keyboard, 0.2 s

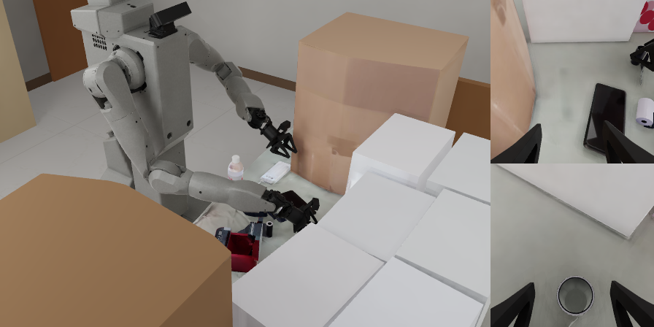R 270 1267 1409, 79 61 -1, -3 1 -100, 65. L 191 1132 1730, 68 46 -58, -65 0 -76, 51. Camera 1315, 0 56 83, 100 0 0

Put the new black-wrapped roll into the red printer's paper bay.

R> d4 f1 x5
